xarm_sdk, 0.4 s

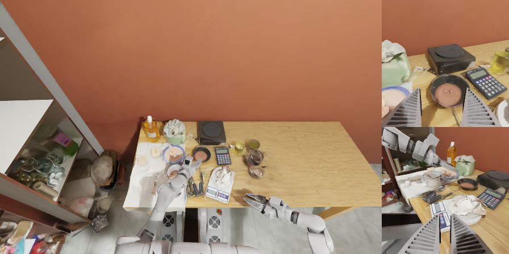R 312 -321 176, 51 72 -47, 82 -57 0, 20. L 589 -15 145, 82 -30 -49, -34 -94 0, 86. Camera -44 -5 1241, 64 2 -77, 2 -100 0
right.set_servo_cartesian([312.0, -321.4, 175.7, 179.9, -62.1, 55.1])
right.set_gripper_position(138)
left.set_servo_cartesian([589.3, -15.2, 144.7, -179.7, -60.7, -20.1])
left.set_gripper_position(609)

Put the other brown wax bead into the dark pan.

right.set_servo_cartesian([311.9, -321.3, 175.5, 179.9, -62.1, 55.1])
right.set_gripper_position(145)
left.set_servo_cartesian([579.0, -7.6, 142.5, -180.1, -60.0, -19.8])
left.set_gripper_position(639)
